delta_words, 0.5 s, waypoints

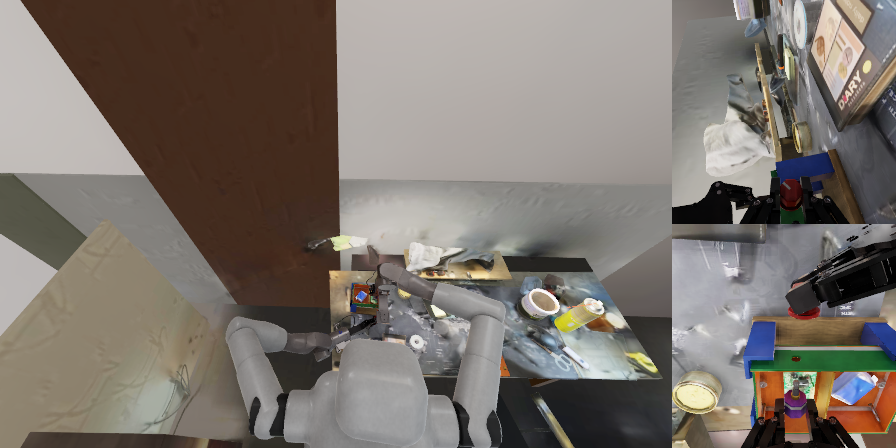R 173 1089 523, 2 98 19, -100 0 9, 19. L 159 1121 424, 89 15 43, -17 98 2, 18. Camera 1197, -1 76 65, 100 1 0

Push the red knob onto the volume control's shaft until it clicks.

R left 2 down 14 tipaway 0 close 19 L right 1 up 1 tipaway 0 close 18
